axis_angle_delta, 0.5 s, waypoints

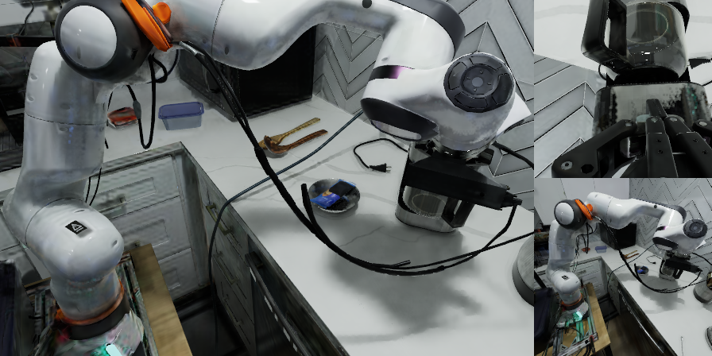R 697 -199 218, 61 38 -70, -53 85 0, 0. Camera 112 -554 602, 37 73 -58, 88 -47 -2

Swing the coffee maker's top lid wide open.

position: 1.1 1.1 3.1; rotation: 0.93 -0.37 -0.05 0.2; gripper: 0.0
